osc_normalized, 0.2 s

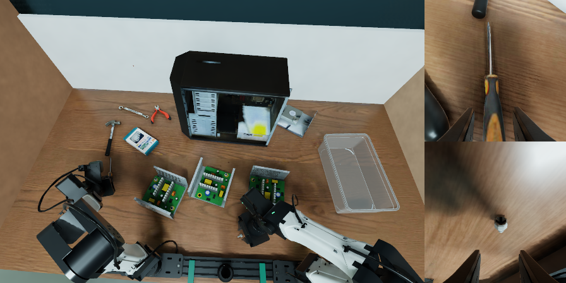R 112 -49 44, -15 36 -92, -91 -41 -1, 30. L 278 485 58, 69 18 -71, 25 -97 1, 29. Camera 6 48 870, 50 3 -87, 6 -100 0

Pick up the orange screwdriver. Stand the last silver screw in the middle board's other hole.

[0.012, -0.006, -0.081, 0.011, 0.016, -0.014, 0.27, 0.023, 0.001, -0.062, 0.017, -0.011, 0.028, 0.26]
